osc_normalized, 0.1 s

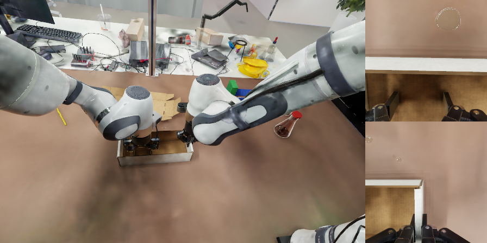R 420 -155 56, 0 -1 -100, 6 -100 1, 10. L 407 48 8, 0 0 -100, 6 -100 0, 70. Camera 3 2 717, 63 -16 -76, -9 -99 13

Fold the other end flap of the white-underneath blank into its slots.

[0.000, 0.000, 0.000, 0.000, 0.000, 0.000, 0.99, -0.003, 0.004, 0.090, 0.000, 0.000, 0.000, -0.60]
